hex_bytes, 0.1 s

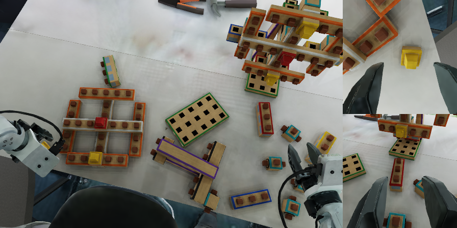R 286 545 142, -7 32 95, 100 1 7, 39. L -327 617 161, -3 100 8, -65 4 -76, 55. Camera 687, 0 92 38, 100 0 0

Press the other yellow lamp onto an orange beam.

8008008008008008008697E28178067EB7D283152E
